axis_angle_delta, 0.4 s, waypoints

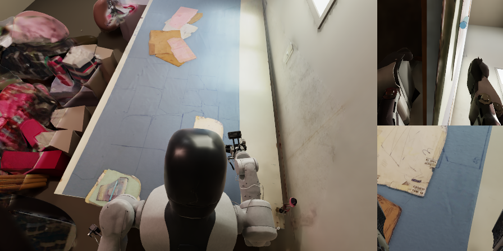R 462 -240 173, 83 12 -55, 17 -99 3, 120. L 87 437 2, 96 19 -23, 23 4 97, 55. Camera -111 -5 1241, 54 3 -84, 4 -100 0

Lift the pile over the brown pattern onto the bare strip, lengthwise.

left position: 0.4 0.1 0.0; rotation: 0.64 -0.28 0.71 0.1; gripper: 5.4
